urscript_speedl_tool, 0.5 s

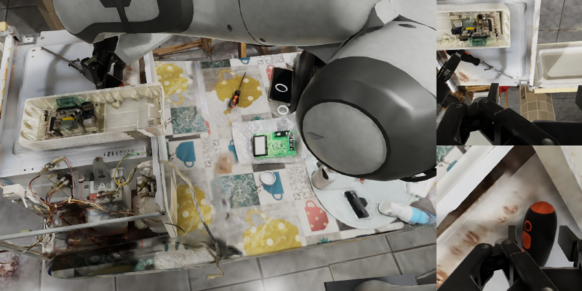R -231 585 459, -24 96 -15, -51 -25 -82, 53. L -416 322 251, -3 87 49, -100 2 -9, 89. Camera 904, 4 89 45, 100 -4 0

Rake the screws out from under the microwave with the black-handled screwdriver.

speedl(in_tool([0.001, 0.000, 0.000, 0.00, 0.00, 0.00]), a=5) # right
rq_move(102) # right
speedl(in_tool([0.000, 0.000, 0.000, 0.00, 0.00, 0.00]), a=5) # left
rq_move(0) # left
